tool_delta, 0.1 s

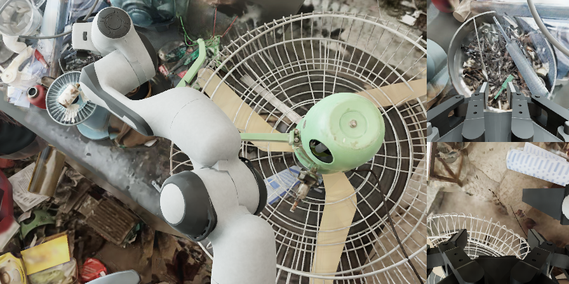R 540 822 51, 1 100 1, -4 1 -100, 85. L -469 1031 508, -44 87 22, 5 -23 97, 27. Camera 1140, -15 96 22, 99 15 0

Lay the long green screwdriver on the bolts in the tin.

L468511475485490540499
